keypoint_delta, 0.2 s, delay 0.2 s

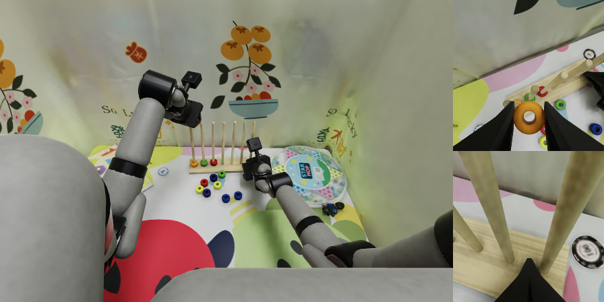R 85 640 568, -30 53 79, 94 0 35, 0. L -95 421 551, 26 77 59, 92 0 -40, 27. Base. Camera 667, 0 71 70, 100 -1 0

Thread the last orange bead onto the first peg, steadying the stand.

R499503498500498501500498501 L494500513496498504506498500
